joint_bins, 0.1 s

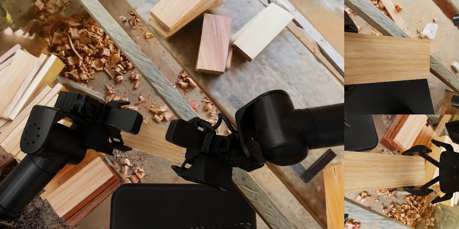R joints 90 -129 -76 -140 -107 39 -32, 290 -12 309, 25 52 -82, 90 -43 0, 105. L joints -26 46 -41 -122 -11 32 -91, 343 107 256, -21 -46 -86, -91 42 0, 74. Camera 191 18 1119, 22 -3 -98, -12 -99 0

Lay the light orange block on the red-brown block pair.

133 122 130 133 133 125 127 255 128 128 128 128 128 128 128 80
